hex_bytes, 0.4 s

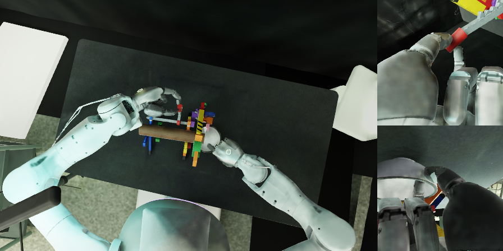R 100 1229 -48, -28 95 12, 52 26 -82, 7, tips -43 -88 193, -42 -101 193, -27 -79 96, -7 -82 91, 12 -87 82. L -38 1009 106, 81 49 -33, 16 36 92, 11, tips -46 84 191, -47 106 192, -26 78 96, -7 82 92, 11 86 82. Camera 1287, 0 100 4, 100 0 0

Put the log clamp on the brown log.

7D67DF8367EF7F67DDFFF800800800800800800800800800800800800800800800800800800800800800FFF800800800800800800800800800800800800800800800
